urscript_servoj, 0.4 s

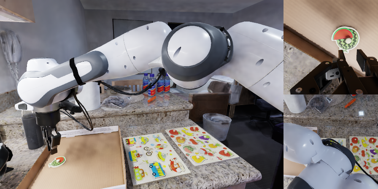R joints 29 56 22 -58 -19 115 -64, 592 527 73, 1 5 -100, -91 -40 -3, 26. Camera 10 421 413, 87 -43 -25, -44 -90 0
servoj([0.5025, 0.9779, 0.3905, -1.0112, -0.3336, 2.0054, -1.1141])
rq_move(180)

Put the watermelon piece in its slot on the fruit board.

servoj([0.4468, 1.0367, 0.4210, -1.0385, -0.2988, 2.0721, -1.1707])
rq_move(179)
